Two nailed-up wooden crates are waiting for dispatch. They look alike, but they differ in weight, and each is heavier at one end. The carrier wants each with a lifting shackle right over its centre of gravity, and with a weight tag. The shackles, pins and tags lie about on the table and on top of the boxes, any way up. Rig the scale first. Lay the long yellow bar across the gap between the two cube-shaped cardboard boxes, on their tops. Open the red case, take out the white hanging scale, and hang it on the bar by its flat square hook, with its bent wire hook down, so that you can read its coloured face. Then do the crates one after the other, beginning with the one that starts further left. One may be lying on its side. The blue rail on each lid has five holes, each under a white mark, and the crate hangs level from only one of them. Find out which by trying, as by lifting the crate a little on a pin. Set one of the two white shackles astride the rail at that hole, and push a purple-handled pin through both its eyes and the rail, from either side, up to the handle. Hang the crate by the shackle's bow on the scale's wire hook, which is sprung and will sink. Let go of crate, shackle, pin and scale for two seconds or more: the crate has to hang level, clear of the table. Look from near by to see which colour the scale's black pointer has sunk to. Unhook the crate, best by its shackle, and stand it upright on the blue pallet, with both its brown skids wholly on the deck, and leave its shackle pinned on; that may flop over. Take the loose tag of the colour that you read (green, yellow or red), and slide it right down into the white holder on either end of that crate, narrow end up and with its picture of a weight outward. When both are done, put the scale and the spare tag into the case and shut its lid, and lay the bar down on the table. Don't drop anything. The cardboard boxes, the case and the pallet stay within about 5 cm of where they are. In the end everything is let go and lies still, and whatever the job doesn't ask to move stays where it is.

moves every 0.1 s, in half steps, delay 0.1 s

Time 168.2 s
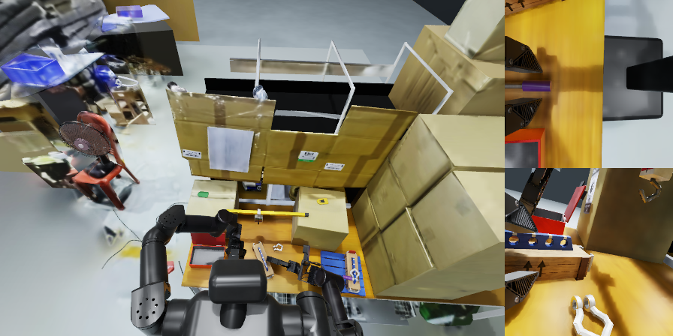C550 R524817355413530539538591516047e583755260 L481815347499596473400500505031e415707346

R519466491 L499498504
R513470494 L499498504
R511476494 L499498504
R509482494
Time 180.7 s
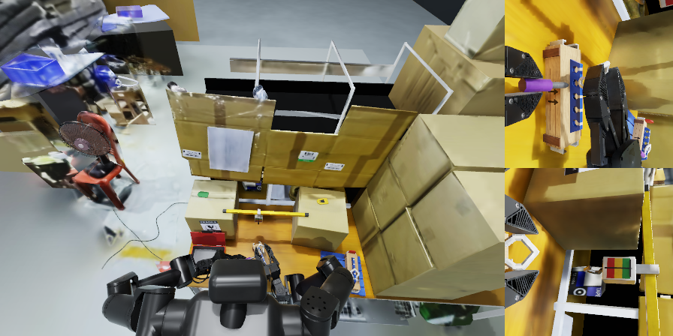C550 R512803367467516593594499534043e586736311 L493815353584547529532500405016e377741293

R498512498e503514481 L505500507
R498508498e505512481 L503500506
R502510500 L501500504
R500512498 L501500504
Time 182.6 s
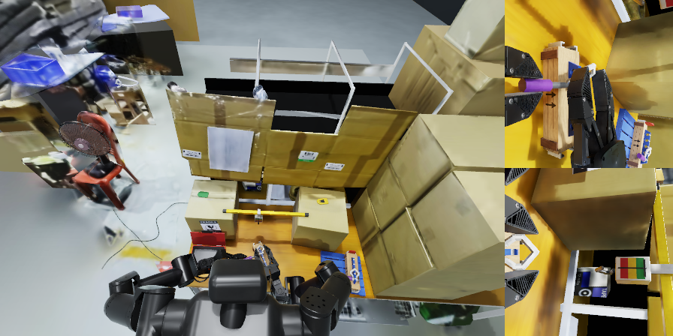C550 R512808368467516593594500534043e584741307 L495815354583547529533500406016e378742294

L511498502
L511500504
L509498503
L509498503
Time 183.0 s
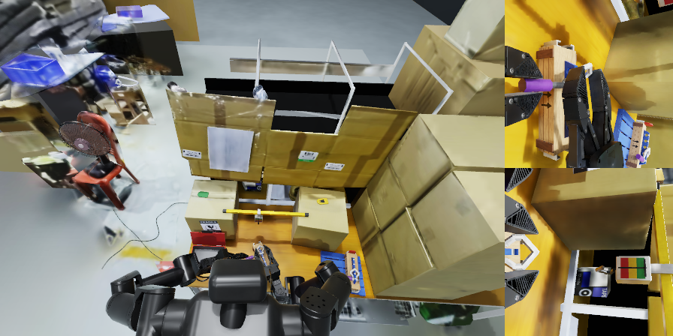C550 R512808368467516593594500534043e584741307 L496815355583547529533500406017e380743295

L511498502
L514498501
L512498500
L512496500
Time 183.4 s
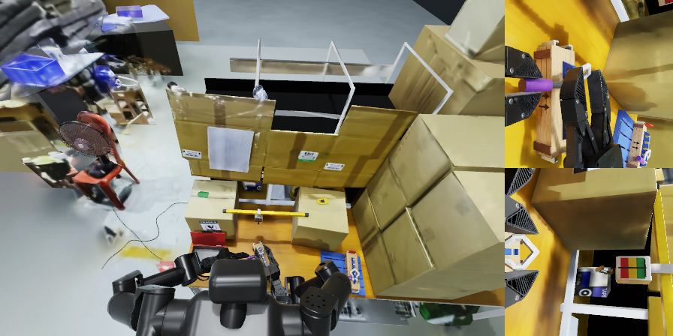C550 R512808368467516593594500534043e584741307 L498815356583547530533500406017e381744295

L513496502
L514496501
L512498500
L512498500
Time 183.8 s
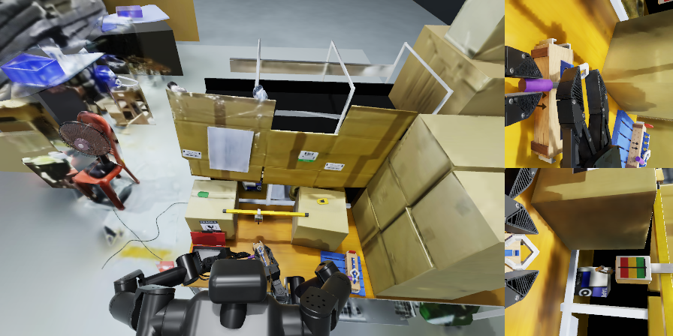C550 R512808368467516593594500534043e584741307 L499815356583547530533500406017e382744296

L514498501
L516498501
R496500499 L514498499
R496500499 L512498500
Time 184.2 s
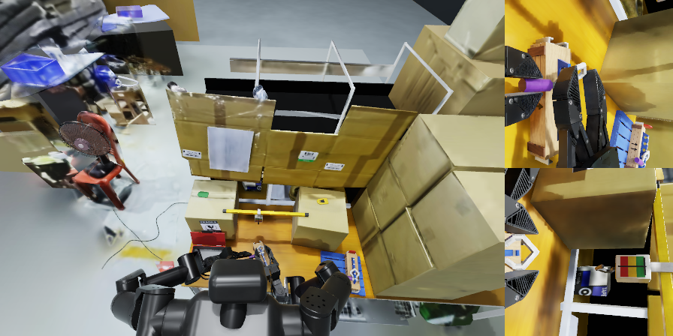C550 R513808368467516593594500533043e584741307 L501815357583547530533500406017e383745297

L512498500
L514498499
R496500499 L512498500
R500500500 L500500500
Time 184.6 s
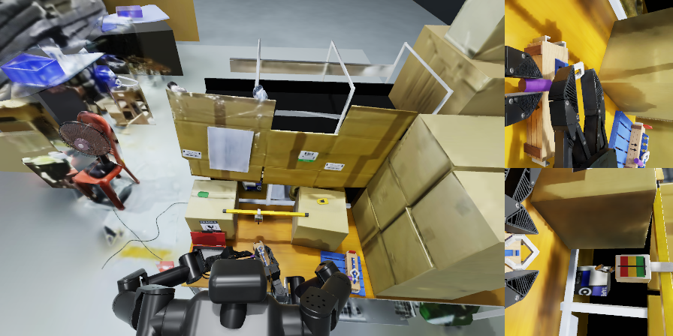C550 R513808368467516593594500533043e584741307 L503815358583547530533500406017e384746297

L500500500
hold
hold
hold
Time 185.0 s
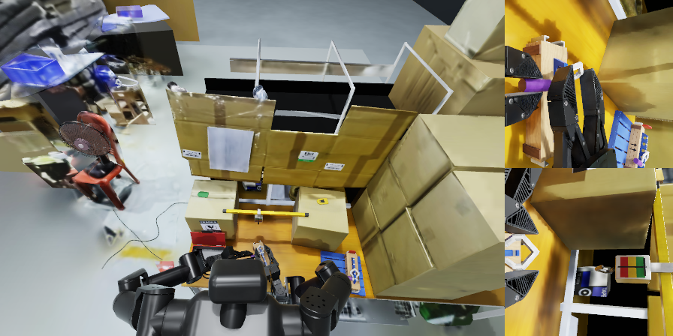C550 R512808368467516593594500534043e584741307 L503815358583547529533500406017e384746297

R500492500 L500492500
R500484500 L500484500
R500478502 L500478500
R502476502 L500474502
R502484502 L500482502
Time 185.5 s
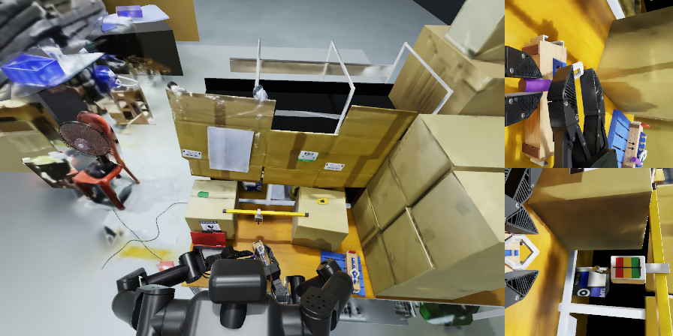C550 R512805368466516593594500534043e585739308 L503813358583547529533500406017e383745298

R500494502 L500492502
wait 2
L504498501
L507498503
L511496504
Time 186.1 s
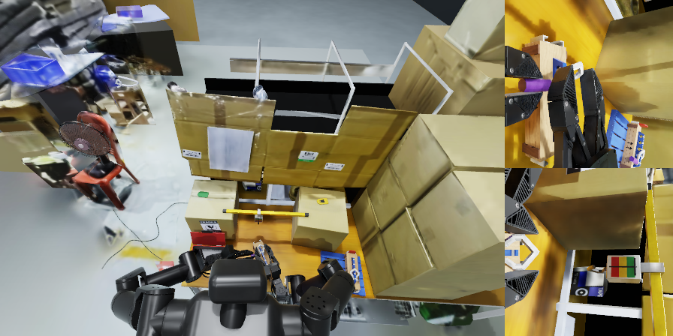C550 R513804368467516593594500534043e586738308 L503811358583547529533500406017e383745298

L511496504
L511496504
L511498504
L509498503
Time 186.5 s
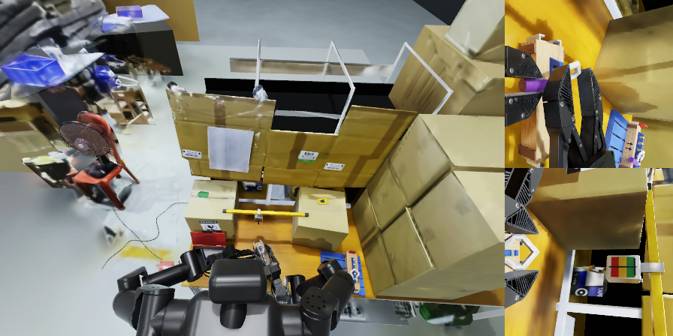C550 R513804368467516593594500534043e586738308 L505811358583547529533500406017e384745298

L504498501
L502496502
L502496502
L502498502
hold
hold
L502496500
L502496500
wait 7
L502498500500500500514
L502498500500500500511
